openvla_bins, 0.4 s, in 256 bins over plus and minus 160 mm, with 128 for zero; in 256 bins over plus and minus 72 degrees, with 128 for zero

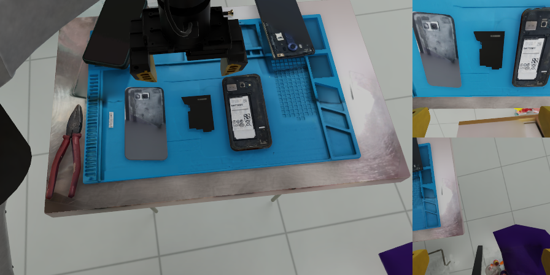R 421 -101 320, 0 -8 100, 100 3 0, 94. L -25 -94 500, -1 42 91, 99 -9 5, 90. Camera 570, 1 -40 -92

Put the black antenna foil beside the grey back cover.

128 128 128 128 128 128 255 126 128 128 128 127 128 254
